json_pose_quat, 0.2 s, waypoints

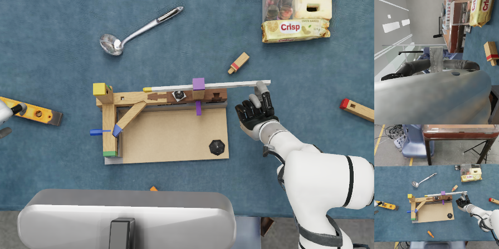R 475 -217 182, 100 4 -1, -1 1 -100, 22, tips 4 99 116, -9 120 146, -17 78 93, -35 75 87, -51 83 81. L 374 367 213, -1 -28 -96, 74 -64 18, 40, tips -1 87 124, 19 122 151, 18 81 75, 34 84 74, 51 87 68. Camera 226 -42 1136, 15 0 -99, 0 -100 0
{"right": {"position": [0.475, -0.217, 0.182], "rotation": [0.511, -0.510, 0.495, -0.483], "gripper": 0.022, "thumb": [0.004, 0.099, 0.116], "index": [-0.009, 0.120, 0.146], "middle": [-0.017, 0.078, 0.093], "ring": [-0.035, 0.075, 0.087], "little": [-0.051, 0.083, 0.081]}, "left": {"position": [0.374, 0.367, 0.213], "rotation": [0.129, 0.904, 0.403, -0.062], "gripper": 0.040, "thumb": [-0.001, 0.087, 0.124], "index": [0.019, 0.122, 0.151], "middle": [0.018, 0.081, 0.075], "ring": [0.034, 0.084, 0.074], "little": [0.051, 0.087, 0.068]}}

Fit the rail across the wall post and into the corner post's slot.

{"right": {"position": [0.474, -0.201, 0.183], "rotation": [0.512, -0.511, 0.489, -0.487], "gripper": 0.000}, "left": {"position": [0.374, 0.366, 0.214], "rotation": [0.130, 0.904, 0.403, -0.063], "gripper": 0.043, "thumb": [-0.001, 0.088, 0.123], "middle": [0.018, 0.080, 0.075], "ring": [0.034, 0.084, 0.073]}}
